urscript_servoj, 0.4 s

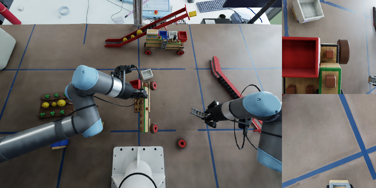R joints 22 -99 117 -62 105 -173, 267 -368 48, 1 7 -100, -92 38 2, 32. L joints -26 -125 -89 -142 -113 -81, 363 -27 128, 2 -64 -77, -13 -77 63, 32. Camera 184 -5 699, 32 -2 -95, -3 -100 1
servoj([0.3888, -1.7203, 2.0352, -1.0873, 1.8407, -3.0140]) # right
rq_move(162) # right
servoj([-0.4544, -2.1800, -1.5463, -2.4785, -1.9747, -1.4075]) # left
rq_move(161) # left

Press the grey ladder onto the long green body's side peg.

servoj([0.3857, -1.6104, 1.9917, -0.7149, 1.8655, -3.0988]) # right
rq_move(254) # right
rq_move(255) # left
